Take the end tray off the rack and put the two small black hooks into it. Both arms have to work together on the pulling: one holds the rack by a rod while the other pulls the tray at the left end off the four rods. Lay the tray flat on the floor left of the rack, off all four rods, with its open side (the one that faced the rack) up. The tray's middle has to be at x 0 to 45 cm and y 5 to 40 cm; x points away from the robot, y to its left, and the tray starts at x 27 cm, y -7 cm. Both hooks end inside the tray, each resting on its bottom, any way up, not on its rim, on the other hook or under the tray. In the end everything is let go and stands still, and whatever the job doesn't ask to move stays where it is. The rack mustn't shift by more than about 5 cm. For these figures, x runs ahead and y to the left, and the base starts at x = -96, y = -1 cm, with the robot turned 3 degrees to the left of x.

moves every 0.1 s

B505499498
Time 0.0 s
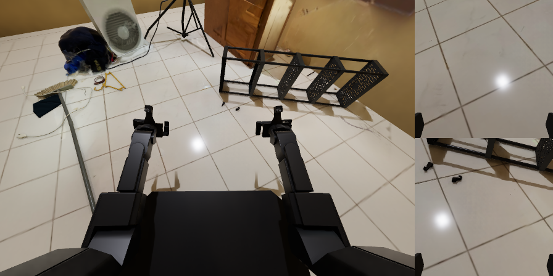C560 R575630348511554583599484497099e579606230 L437631348490555583599516501099e431606231

B510499495
B515498493
B519498493
B520497492
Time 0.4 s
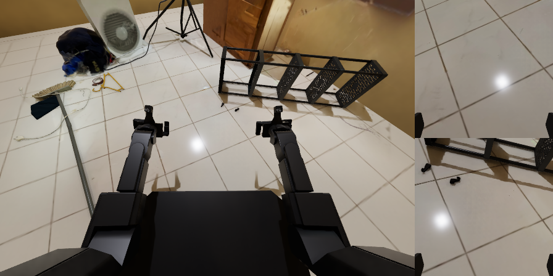C560 R578634345512554583599484496099e581610227 L440635346491555583599516500099e434610229

B520497492
B520496492
B520496491
B520496491
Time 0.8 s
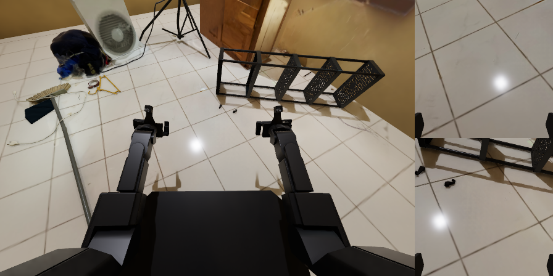C559 R573629350510554583599484498099e578605232 L435630349489555583599516502099e431605232

B520496491
B521497491
B521497492
B521497492
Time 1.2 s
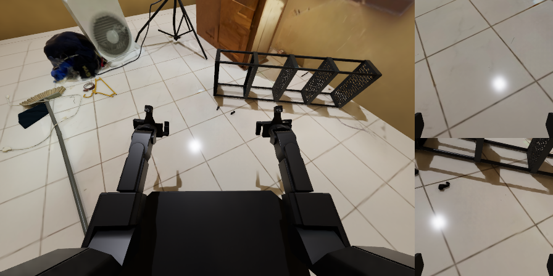C560 R577632348511554583599484497099e580608231 L438633349490555583599516501099e433608232

B520497492
B520496491
B520496491
B520496491
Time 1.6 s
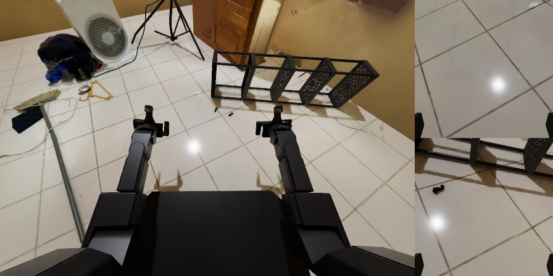C560 R579630348511554583599484497099e582606230 L441631348490555583599516501099e435605231

B520497491
B520497491
B520497492
B521497492
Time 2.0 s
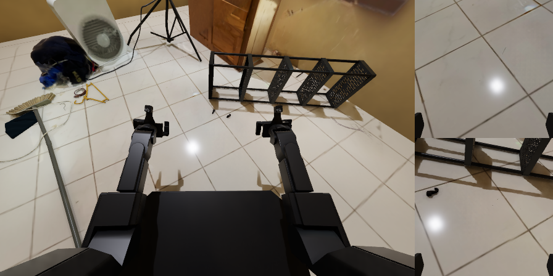C560 R578629347511554583599484497099e582605230 L440630347490555583599516501099e435605230

B521496492
B521496492
B521496491
B520497491
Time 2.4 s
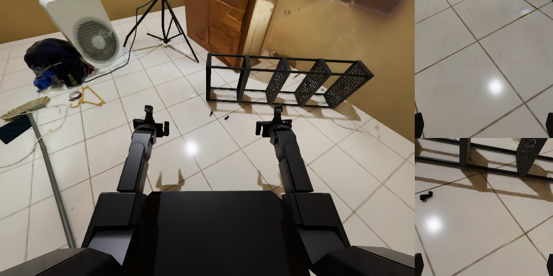C561 R576633343510554583599484498099e580609225 L438634342489555583599516502099e433609224

B520497491
B520497491
B520497492
B520496492
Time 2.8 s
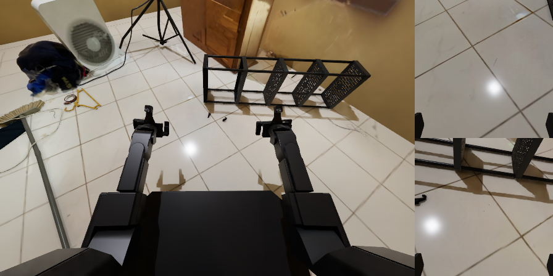C561 R575630346511554583599484497099e579606229 L437631346490555583599516501099e432606229

B520496492
B520496491
B521497491
B521497491
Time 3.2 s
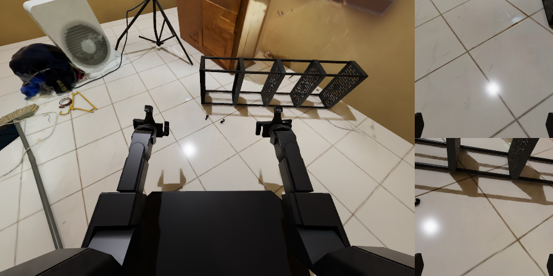C560 R576629348510554583599484498099e581605230 L438630347489555583599516502099e433605230

B521497491
B521497491
B520497492
B520497492
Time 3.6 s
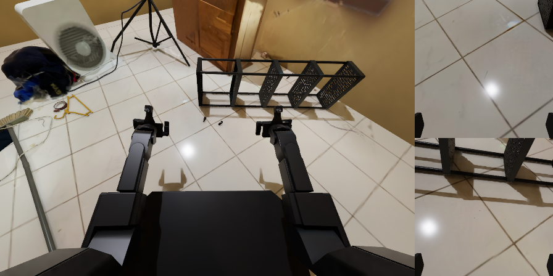C560 R576632349511554583599484497099e580608232 L438633349490555583599516501099e433608232

B520497492
B520496491
B520496491
B521496491
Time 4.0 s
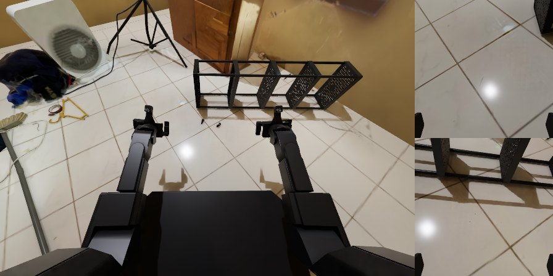C560 R576629347511554583599484497099e579604229 L438629347490555583599516501099e432604230

B521497491
B521497491
B521497492
B520497492
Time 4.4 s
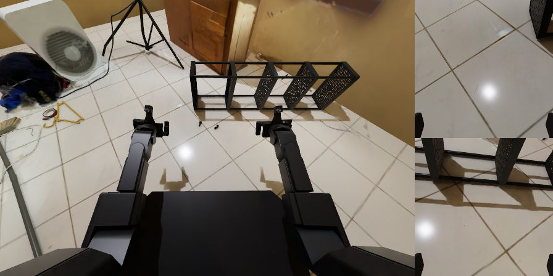C560 R576632349511554583599484498099e580608232 L438633348489555583599516502099e433608231

B520497492
B520497491
B520497491
B520496491
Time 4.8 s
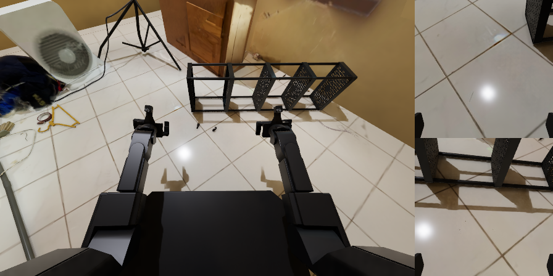C561 R573630350511554583599484497099e577606232 L435631349490555583599516502099e430605232

B521496491
B521496492
B521497492
B521497492
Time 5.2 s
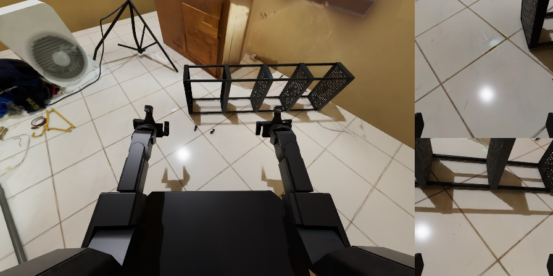C560 R574632347511554583599484497099e577608229 L436633348490555583599516501099e430608231

B520497491
B520497491
B520497491
B520497491
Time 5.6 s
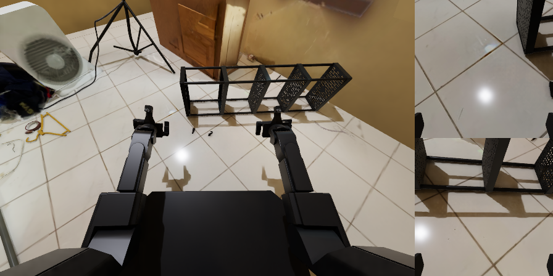C560 R576631350510554584599484499099e581607233 L438632348489555583599516503099e434607231

B521497492
B521497492
B521497492
B521496491
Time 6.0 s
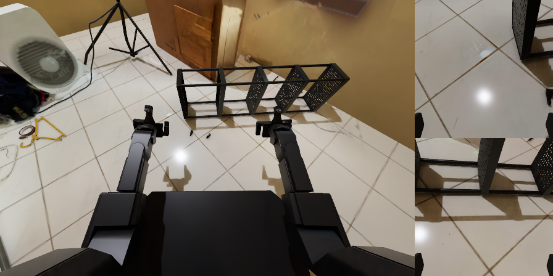C561 R577633352510554583599484498099e582609234 L439634351489555583599516502099e435609234

B520496491
B520496491
B520497491
B520497491
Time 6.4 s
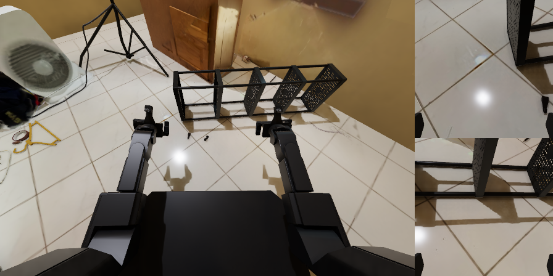C560 R577631348511554583599484497099e580607230 L438632348490555583599516501099e433607231

B521497492
B521497492
B521497491
B521497491
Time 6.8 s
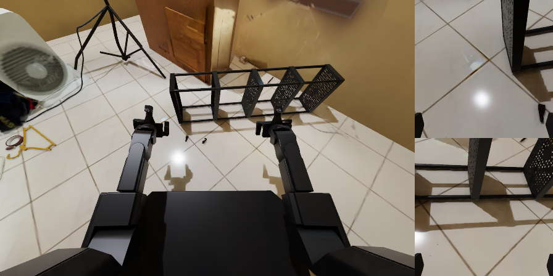C560 R575630347512554583599484496099e577606230 L437631349491555583599516500099e430606231

B520497491
B520497492
B520497492
B520497492
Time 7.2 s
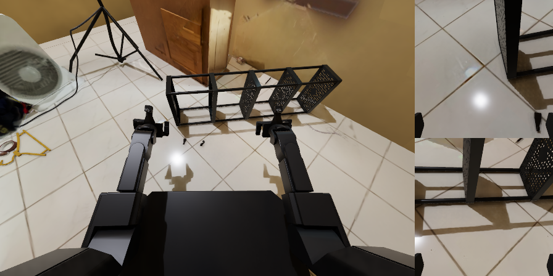C560 R577631347511554583599484497099e580607229 L439632347490555583599516501099e433607230

B521497492
B521497491
B521497491
B521497491
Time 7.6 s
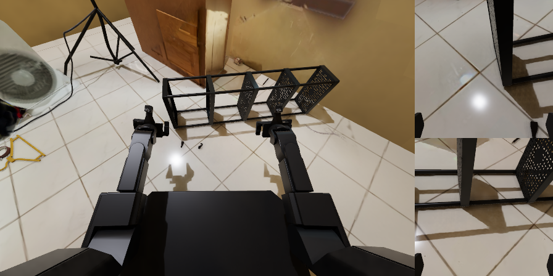C559 R576630352511554583599484497099e579606234 L437631352490555583599516501099e432606235

B521497491
B520497491
B520496492
B520496492
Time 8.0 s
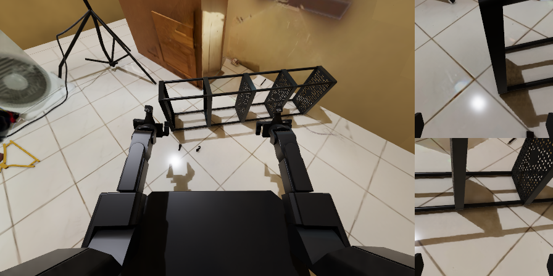C560 R579631347511554583599484497099e583607229 L440632347490555583599516501099e435607230

B520497491
B521497491
B521497491
B521497492
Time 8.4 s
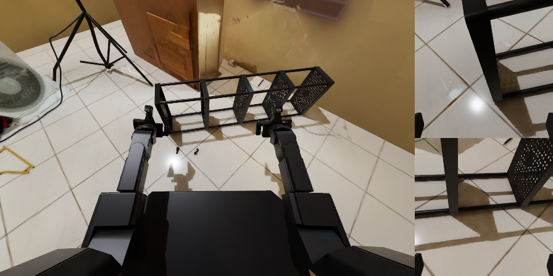C560 R577630352510554583599484498099e582606235 L439631351489555583599516502099e435606234

B516497494
B511498496
B506499498
hold
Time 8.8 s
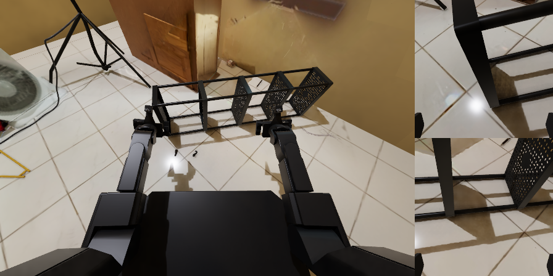C560 R577633346511554583599484497099e581609229 L439634346490555583599516501099e434609229

hold
hold
hold
R494497504499495495470 L497492510496498498481
R488494508498490490470 L495482519491496496481
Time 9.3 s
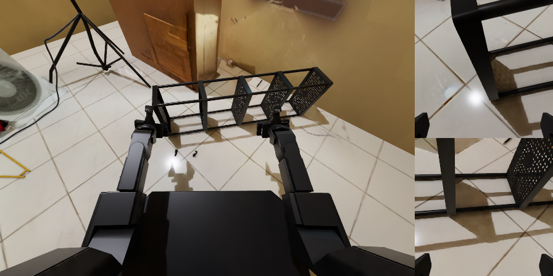C560 R575634346509556583598481502077e582609230 L438635346489561578599515502084e434608232

R482488513499484484483 L491462537491494494490
R479482519499481482500 L489452547490492493500
R477481520498479480500 L489453548487491492500
R476480520499478479500 L491458547485491491500
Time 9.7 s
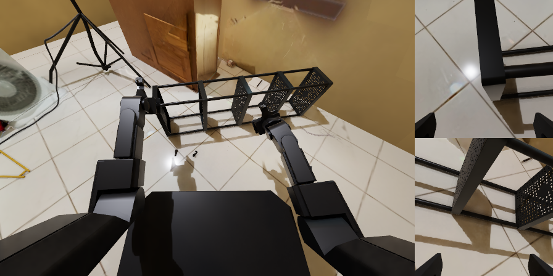C560 R566629352501558582586458529069e590605238 L433619360487576563599508511079e434603253

R476481520499478479500 L494465542487492492500
R476482519498478479500 L496470536489494493500
R476482520498478479500 L499484523491496494500
R477482520498479479500 L500491516493497496500
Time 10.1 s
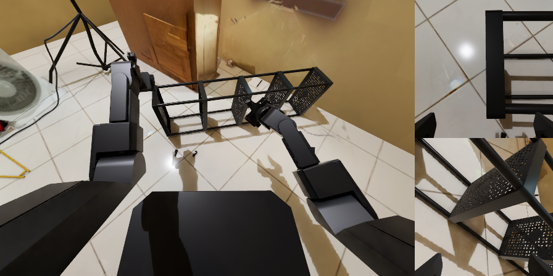C560 R556623357492560579561440552069e596599250 L430608372488584552598503518079e434593272

R479485519498479479500 L502499508496499497500
R479486519498479479500 L504500505
R480486519497480478500 L503500502
R479485520498479479500 L504500502
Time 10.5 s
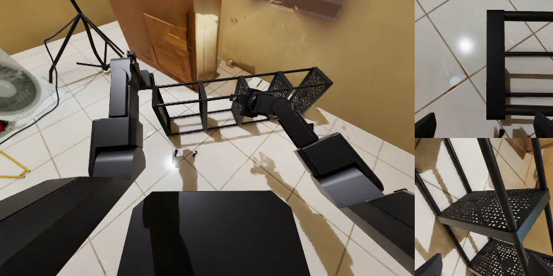C560 R544617364486567573518430569069e598587269 L429607373489586549598502520079e434591274

R481486519499481481500 L504500502
R486490516498485483500 L504500502
R492495511498490488500 L504500502
R494496509499493492500 L504500502
